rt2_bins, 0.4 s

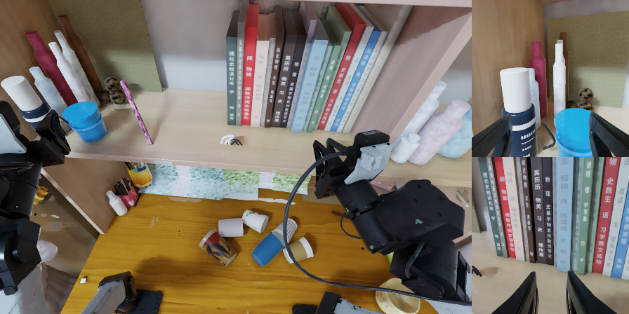R 199 -179 557, 93 35 11, 35 -94 0, 26. L 178 369 595, 93 31 18, 32 -95 -1, 64. Camera -130 -31 868, 67 5 -74, 8 -100 1

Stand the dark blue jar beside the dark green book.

0 128 128 128 128 128 128 188 128 130 128 128 128 131 86
